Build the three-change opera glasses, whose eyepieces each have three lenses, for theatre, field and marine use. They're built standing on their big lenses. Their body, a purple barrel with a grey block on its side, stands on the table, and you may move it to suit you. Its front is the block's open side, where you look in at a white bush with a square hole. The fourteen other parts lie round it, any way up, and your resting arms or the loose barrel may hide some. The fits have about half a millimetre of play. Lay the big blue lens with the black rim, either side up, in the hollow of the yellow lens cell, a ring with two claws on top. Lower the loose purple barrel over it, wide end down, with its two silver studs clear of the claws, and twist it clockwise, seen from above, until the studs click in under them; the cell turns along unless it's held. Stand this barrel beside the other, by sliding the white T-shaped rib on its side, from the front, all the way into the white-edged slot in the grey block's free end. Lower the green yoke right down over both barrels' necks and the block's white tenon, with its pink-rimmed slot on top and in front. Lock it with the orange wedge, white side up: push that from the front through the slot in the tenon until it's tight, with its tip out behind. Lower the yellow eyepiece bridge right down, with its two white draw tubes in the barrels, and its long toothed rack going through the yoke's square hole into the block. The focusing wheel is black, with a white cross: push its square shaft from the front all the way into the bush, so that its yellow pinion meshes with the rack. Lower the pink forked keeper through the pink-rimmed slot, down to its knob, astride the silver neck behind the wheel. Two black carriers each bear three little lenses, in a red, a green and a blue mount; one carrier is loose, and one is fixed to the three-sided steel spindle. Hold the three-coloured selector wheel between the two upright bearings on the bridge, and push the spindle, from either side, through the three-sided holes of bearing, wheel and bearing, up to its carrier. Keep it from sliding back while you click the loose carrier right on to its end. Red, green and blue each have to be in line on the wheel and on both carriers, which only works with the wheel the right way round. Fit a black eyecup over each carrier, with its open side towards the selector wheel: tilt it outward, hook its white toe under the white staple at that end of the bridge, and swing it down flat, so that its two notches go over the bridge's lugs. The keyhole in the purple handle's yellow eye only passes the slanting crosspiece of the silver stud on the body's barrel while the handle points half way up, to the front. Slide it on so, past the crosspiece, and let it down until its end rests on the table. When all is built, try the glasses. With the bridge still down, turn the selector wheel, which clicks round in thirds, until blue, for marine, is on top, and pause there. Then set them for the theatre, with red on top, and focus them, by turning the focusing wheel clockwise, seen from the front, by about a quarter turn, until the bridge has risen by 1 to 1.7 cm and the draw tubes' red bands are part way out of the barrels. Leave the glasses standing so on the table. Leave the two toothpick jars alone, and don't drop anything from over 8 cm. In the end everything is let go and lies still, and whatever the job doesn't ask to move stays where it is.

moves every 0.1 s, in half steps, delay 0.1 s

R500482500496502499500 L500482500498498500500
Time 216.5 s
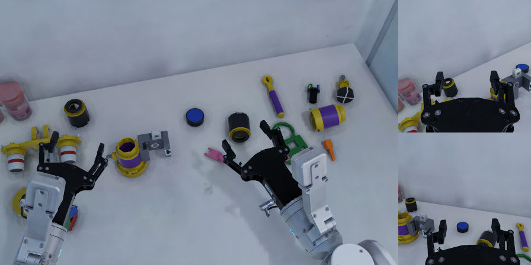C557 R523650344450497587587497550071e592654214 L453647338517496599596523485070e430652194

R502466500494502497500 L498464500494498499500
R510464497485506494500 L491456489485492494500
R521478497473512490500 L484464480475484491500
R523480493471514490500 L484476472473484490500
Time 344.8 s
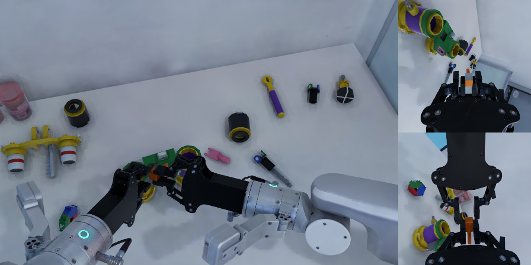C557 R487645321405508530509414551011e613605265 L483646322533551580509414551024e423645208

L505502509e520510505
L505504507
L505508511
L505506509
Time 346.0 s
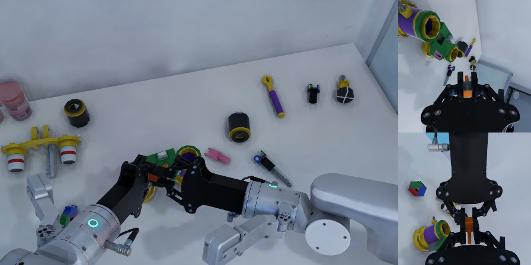C557 R486645321405508530509414551011e613605265 L484647325534551579508414551011e426646210

L500500500
hold
hold
hold
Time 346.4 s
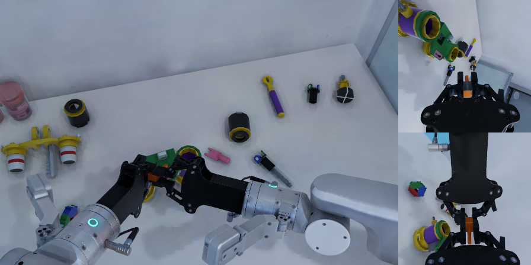C557 R486645321405508530509414551012e613605265 L484647325534551579508415551011e426646210

R500502500500500500514
R500500500500500500510
R500500500500500500507
R499502496
R499502496
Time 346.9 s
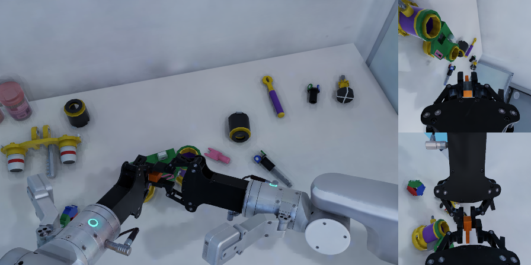C557 R487644321405508530509414550020e615604263 L484648325534551579508415552011e426646210

hold
R517498492
R534496486
R557498483
R569498479
R556500485
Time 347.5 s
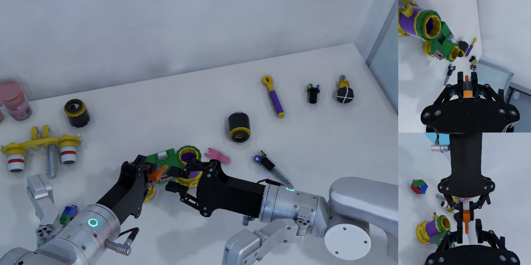C557 R497643317405508530509414550020e620602259 L484648325534551579508415552011e426646211

R551490509500502498510 L502506500504500513490
R553478525500500500510 L504510503507498525490
R548478533500502500507 L508508499505500521490
R532476547502502498512 L510504499506500519490
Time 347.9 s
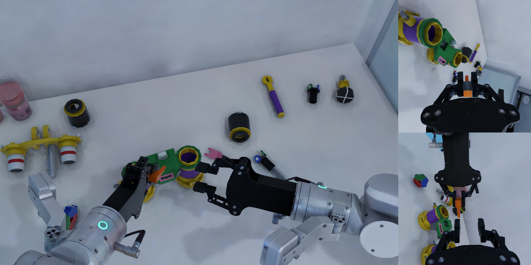C557 R506640321405508530509414551031e624599256 L484650326525552581520415548011e426645212

R521470557500500500511 L508508499507498523490
R517468559502502500507 L512506500505500521490
R511472554502500500511 L512508500507500523490
R509472556500500500510 L508510501508498529490
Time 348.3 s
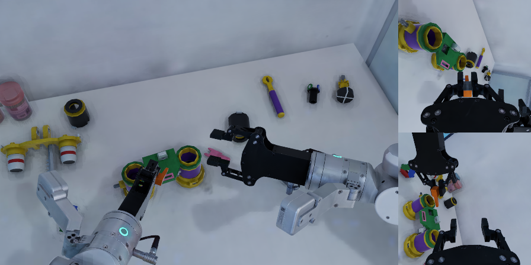C557 R510635332405508530509415551045e622598258 L485651326514551585535417544011e426644215

R507474551502500500507e486508514 L512516500508500533490
R505478539e487508510 L514514502508500533490
R503494521 L512516502508498533490
R499500506 L512514502508498533490
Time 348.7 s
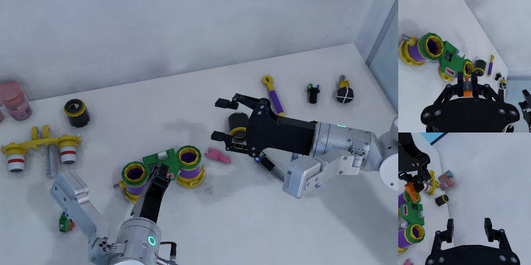C557 R511631339405508530509414551049e620598260 L486654327500547588555426540011e428643219

L512516502508500533490
L512514504508500533490
L510516503508498533490
L512514504510498534490e531512506
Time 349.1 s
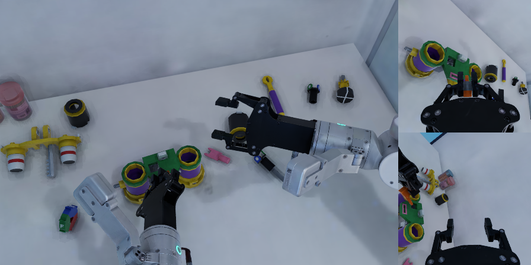C557 R511631339405507530509414550049e620598260 L487656328487539591571440536011e433643222

L512516504508498533490e536518499
L512524500506498531490
L510522501506498533490
L510520503508498533490
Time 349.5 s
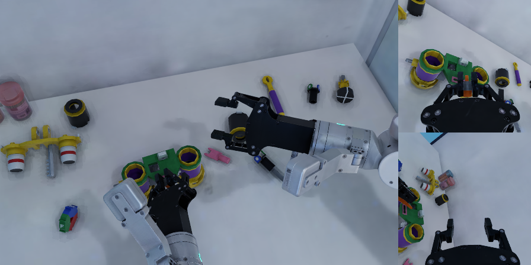C557 R511631339405507530509414551049e620598260 L488659328478530593582455535011e438645223

L509514507510498534490e538520489
L507516507508498533490e543526481
L506526503504498531490
L505520507506498533490
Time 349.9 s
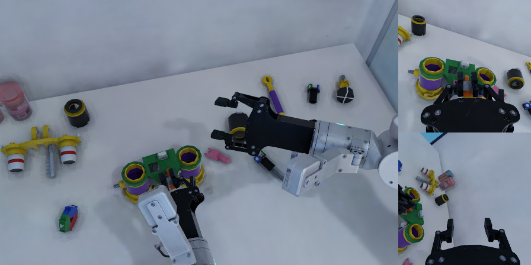C557 R511631339405507530509414551049e620598260 L490661330470515594592477533011e445648223

L503514510508498533490e535512493
L502508512508498531490e538516487
L499518504502496516490
L499510506501498510490
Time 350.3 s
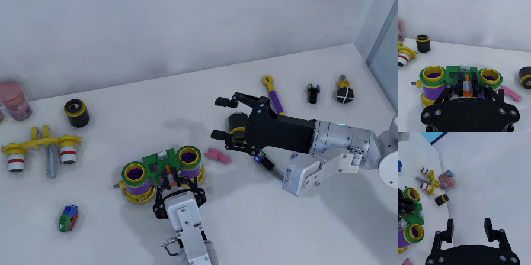C557 R511631339405507530509414551049e620598260 L490663332467505594594493534011e450649222

L498502512502498512490
L496502514504498515490e522508489
L497502508503500508490e521514481
L496512499
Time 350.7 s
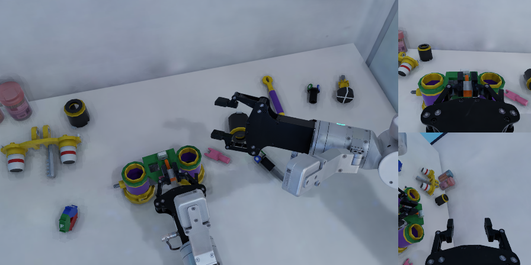C557 R511631339405507530509414551049e620598260 L490662334466500594594499534011e453650222

L498506500
hold
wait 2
L499502504496500499490
L497502510492500499490
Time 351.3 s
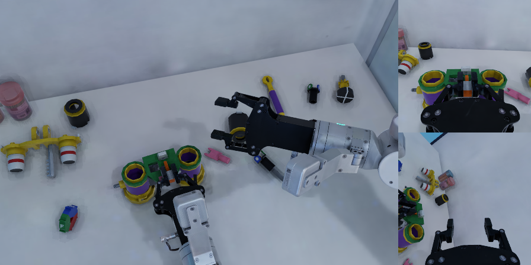C557 R511631339405507530509414551049e620598260 L489663335466501594594500534011e453650221

L495500509
L500500500500500500490
L500500500
hold
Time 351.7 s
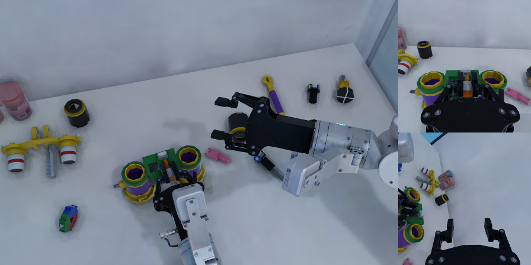C557 R511631339405507530509414551049e620598260 L489663336466503594594500534011e453650221

hold
hold
L499502496498500502490
L499502492497498504490
L499502494
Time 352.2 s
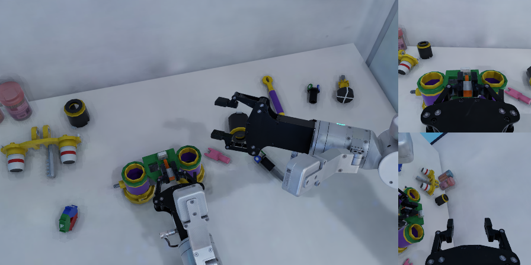C557 R511631339405507530509414551049e620598260 L489663335465503594594502535011e454650221

L501502496e505506491
Le505506491
hold
hold
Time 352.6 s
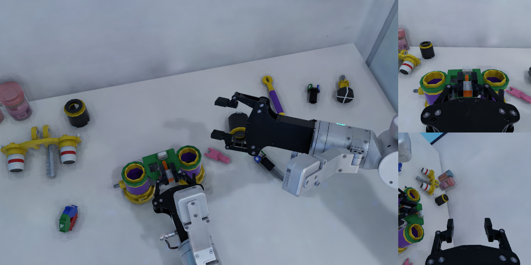C557 R511631339405507530509414551049e620598260 L489663335465503594594502535011e454651220

hold
L501504504
L499504510
L498504512
L497504510
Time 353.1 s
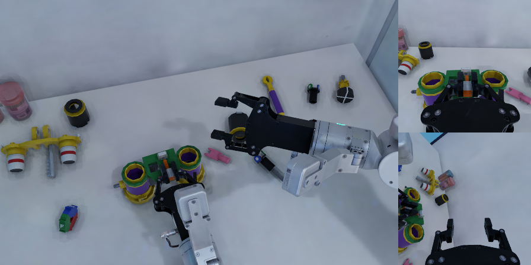C557 R511631339405507530509414551049e620598260 L489663336465503594594502535011e455651220

L495504507e511506491
L495504505e511506489
L493504507
L492504513
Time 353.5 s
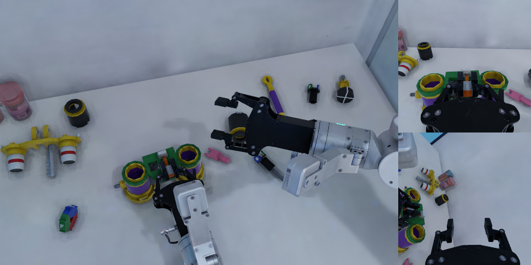C557 R511631339405507530509414551049e620598260 L489663338465503594594502535011e456651220

L492504513
L495504509
L495504507
L495504507
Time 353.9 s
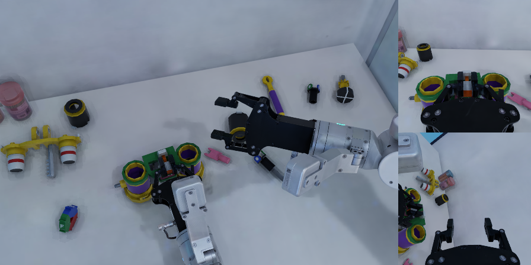C557 R511631339405507530509414551049e620598260 L488663339465503594594502535011e456651221

L497504508
L497504506
L497504504
L498504502
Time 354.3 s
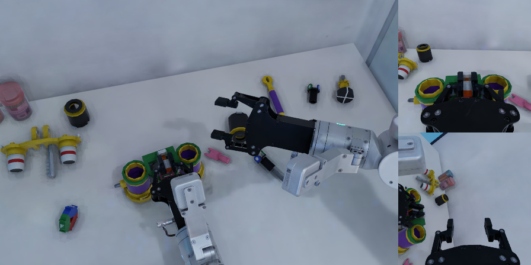C557 R511631339405507530509414551049e620598260 L488663340465503594594502535011e457650222

L498504502
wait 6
L500504502500496502490
L501504504500492502490
L499504504500494502490
L499504504
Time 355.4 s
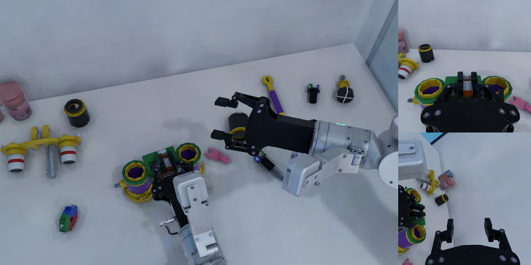C557 R511631339405507530509414551049e620598260 L488663341462502592592502538011e459650223

L497504504
L497504504
L498504502
hold
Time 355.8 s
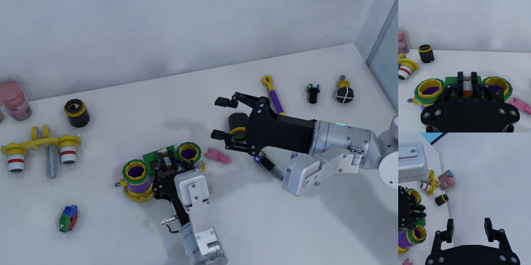C557 R511631339405507530509414551049e620598260 L488663341462502592592503538011e460649223

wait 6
L498504500498500500516
L498504500498500500516
L498502500500500500512
L500496502
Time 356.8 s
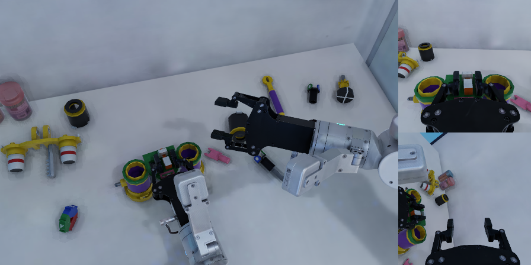C557 R511631339405507530509414551049e620598260 L487664341462503592592503538025e459650223

L500496502
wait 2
R516500504 L508480487
R531500508 L516464474
R547502514 L518468472494510501500
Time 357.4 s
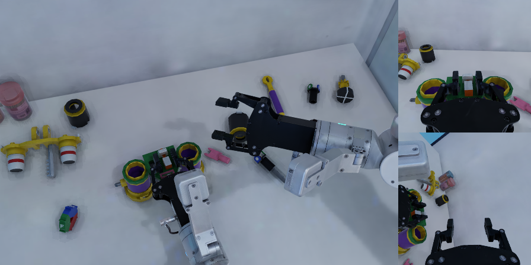C557 R514631339404507529509414551049e621598259 L489659338463503593593504537025e456650221

R553502515 L513480479487518504500
R549502512 L504488488483524506506
R543502512 L503492496481528506506e446502479
R526502505 L496492501481528508510e446496485
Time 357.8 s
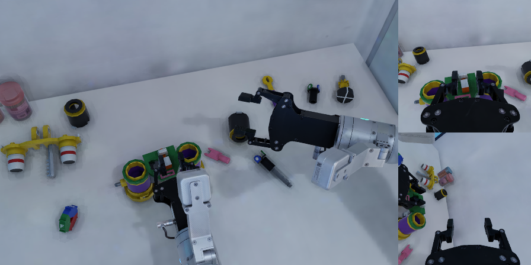C557 R521631341405507529509414550049e622597258 L491657337478513597597512521030e448650219

R512504504 L492496503479526507507
R504502501 L491492505481526508509
L493488507481526508506
L493490507481528508509
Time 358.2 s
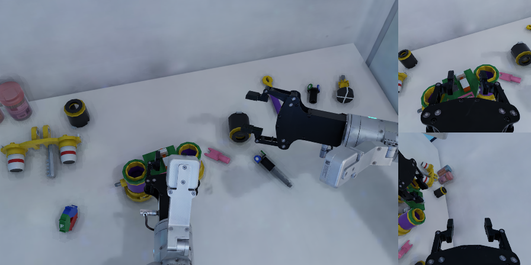C557 R522631342405507530509414550049e623597258 L491658338499531595598519495042e436647219

L493488507483528508507
L491492507481526510510
L493492509481526510507
L492488511483526508500
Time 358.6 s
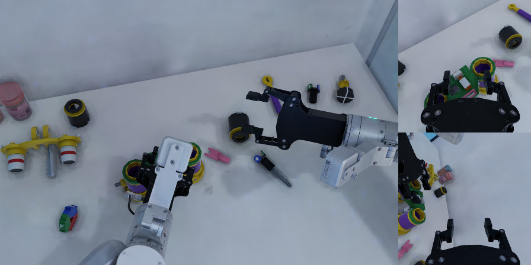C557 R523631342405507530509414550049e623597258 L491658338515544589594522474053e427640222

L491490509481528510500
L489494511481526510500
L488494513483526510500
L491496511481526510500
